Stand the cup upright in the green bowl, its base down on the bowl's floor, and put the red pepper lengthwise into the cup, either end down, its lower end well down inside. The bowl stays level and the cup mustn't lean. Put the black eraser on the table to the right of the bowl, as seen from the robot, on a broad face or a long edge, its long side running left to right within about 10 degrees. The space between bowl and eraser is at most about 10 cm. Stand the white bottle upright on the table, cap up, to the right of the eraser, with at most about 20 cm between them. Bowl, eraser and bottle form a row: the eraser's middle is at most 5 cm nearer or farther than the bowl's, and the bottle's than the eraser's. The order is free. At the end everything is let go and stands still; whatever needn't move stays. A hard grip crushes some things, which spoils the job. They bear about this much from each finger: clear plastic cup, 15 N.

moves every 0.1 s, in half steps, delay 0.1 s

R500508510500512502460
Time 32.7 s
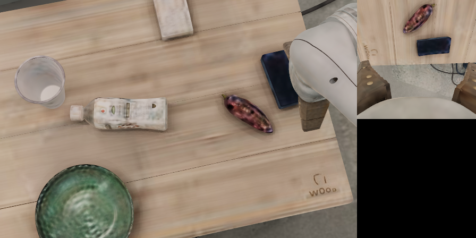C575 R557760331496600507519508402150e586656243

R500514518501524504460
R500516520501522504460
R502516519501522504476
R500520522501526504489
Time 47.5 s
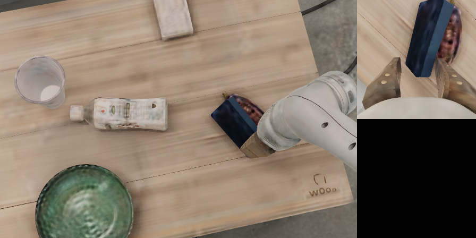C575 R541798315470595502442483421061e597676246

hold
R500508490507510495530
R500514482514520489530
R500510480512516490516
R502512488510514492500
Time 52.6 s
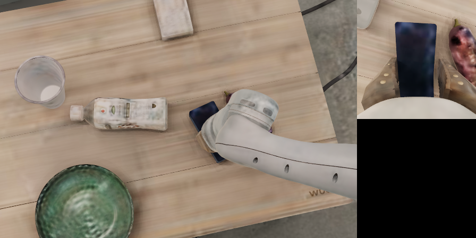C575 R521805321487597522411499454068e585676261

R502472500
R502468500
R502468502
R502468502
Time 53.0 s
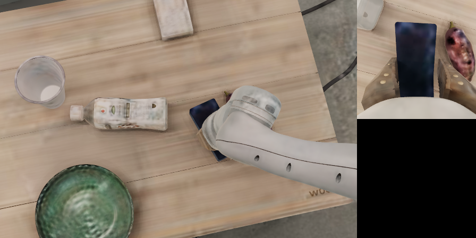C575 R521800321487597522411499454068e585673258

R502472502
R502482502
R502492502
hold
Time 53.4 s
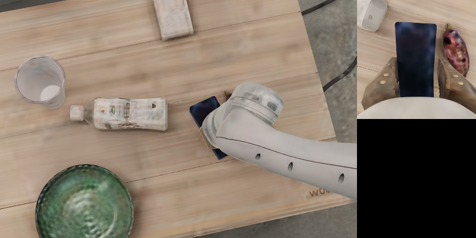C575 R522796321487597522411499454068e585670256

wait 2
R496494491500488500490
R489492482500476500490
R489494482500478500490
R488496479500478500490
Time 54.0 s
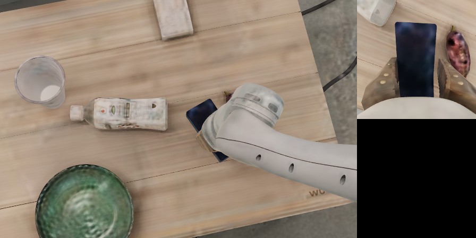C575 R520795319485597521417499445068e585669255

R487496475500472500490
R490496480500478500490
R490498480500478500490
R487498475500472500490
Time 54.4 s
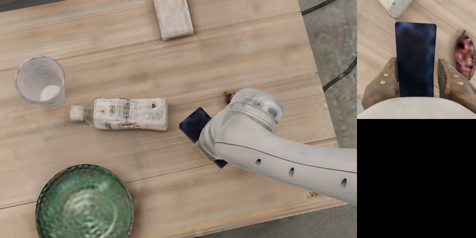C575 R518794315482597518428500430068e586668254

R488498479500478500490
R488500479500478500490
R487500475500472500490
R488500479500478500490
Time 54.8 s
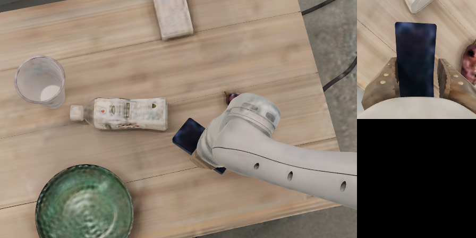C575 R515794310479597514443500418068e586668254

R488502479500478500490
R487502475500472500490
R490502480500478502490
R490502478500478500490
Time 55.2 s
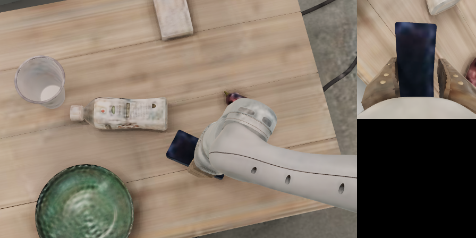C575 R512794306477597510459500409068e586668253

R487504473500472500490
R488504477498476500490
R488506479498478500490
R485508475500472500490
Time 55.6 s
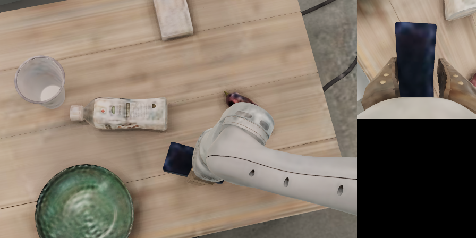C575 R510794302475597506476500403068e586668253

R486506477500478500490
R486506477498478500490
R485508475498472500490
R486508477500476502490
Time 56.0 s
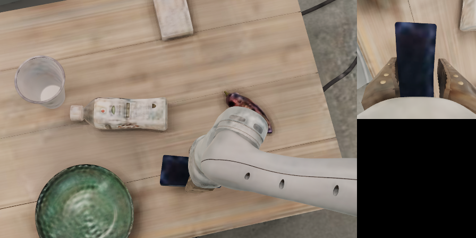C575 R507795298475597501494500400068e585669254

R488510477500476500490
R487514475500472500490
R486512479498476500490
R489516482498486500490
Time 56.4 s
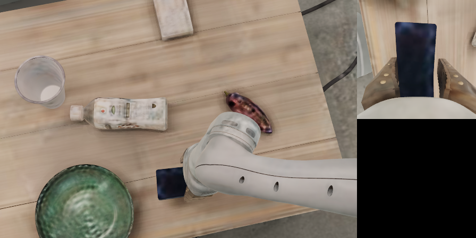C575 R505797293475597497513500401068e584670256

R489522484500490500490
R489526482500488500490
R494528487498492500490
R499530494
